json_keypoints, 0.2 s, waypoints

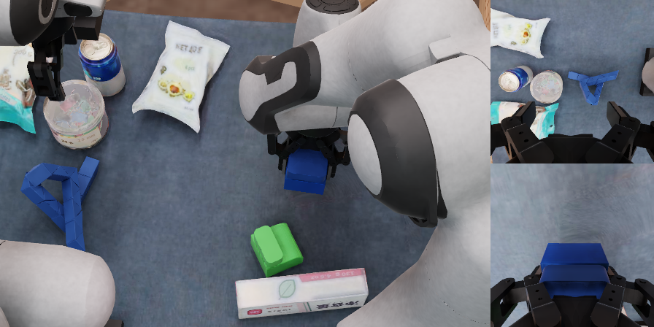R 316 -99 79, -27 2 -96, -7 -100 0, 61. L 326 249 308, -2 -1 -100, -100 -1 2, 85. Camera -250 -51 1238, 44 4 -90, 9 -100 0
{"right": {"points": [347.8, -101.2, 194.6, 318.6, -58.5, 79.0, 313.0, -139.3, 79.0]}, "left": {"points": [328.7, 250.1, 428.4, 273.4, 248.9, 309.7, 378.3, 249.9, 307.2]}}

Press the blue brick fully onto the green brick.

{"right": {"points": [308.0, -82.8, 223.1, 273.8, -66.6, 107.4, 279.5, -107.2, 107.3]}}
